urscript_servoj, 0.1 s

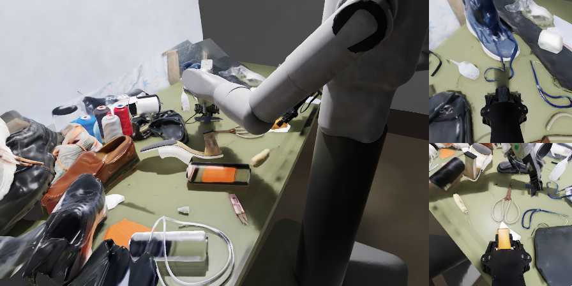R joints -44 25 5 -124 -5 26 39, 252 -181 36, 49 50 -72, 72 -70 0, 30. L joints -41 -5 46 -50 -3 36 -32, 525 -143 20, 32 -62 -72, -89 -47 1, 23. Camera -65 852 581, 42 -75 -52, -87 -49 -1
servoj([-0.7731, 0.4341, 0.0844, -2.1656, -0.0890, 0.4529, 0.6789]) # right
rq_move(144) # right
servoj([-0.7107, -0.0842, 0.7966, -0.8782, -0.0525, 0.6222, -0.5631]) # left
rq_move(169) # left

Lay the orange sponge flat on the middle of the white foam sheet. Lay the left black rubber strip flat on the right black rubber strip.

servoj([-0.7693, 0.4309, 0.0797, -2.1629, -0.0925, 0.4533, 0.6740]) # right
rq_move(160) # right
servoj([-0.7119, -0.0879, 0.7995, -0.8712, -0.0496, 0.6191, -0.5599]) # left
rq_move(206) # left
